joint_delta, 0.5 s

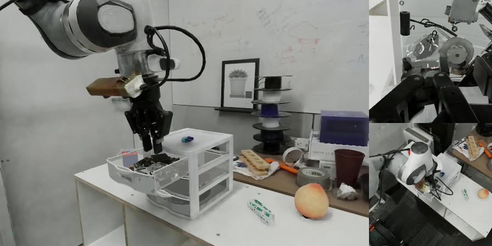R joints 2 7 -2 -125 -2 138 -2, 578 -9 181, 10 -2 -99, -3 100 -2, 33. Camera 230 -414 339, 74 64 -19, 65 -76 -4

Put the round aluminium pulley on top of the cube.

R500541502505518536507501
